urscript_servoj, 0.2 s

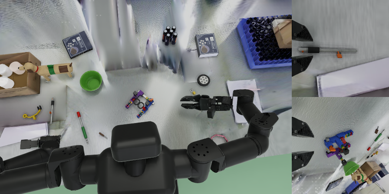R joints -56 -75 97 -68 3 -70 6, 339 -273 138, 18 87 -46, 73 20 65, 30. L joints -38 105 -100 -141 156 -62 42, 111 565 68, -3 49 -87, 100 7 0, 32. Camera 43 -41 1224, 30 -1 -96, -4 -100 -1
servoj([-0.9783, -1.3152, 1.6919, -1.1943, 0.0558, -1.2168, 0.1078]) # right
rq_move(184) # right
servoj([-0.6550, 1.8277, -1.7448, -2.4567, 2.7293, -1.0821, 0.7288]) # left
rq_move(180) # left

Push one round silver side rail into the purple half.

rq_move(182) # right
servoj([-0.6536, 1.8276, -1.7449, -2.4579, 2.7292, -1.0836, 0.7299]) # left
rq_move(179) # left
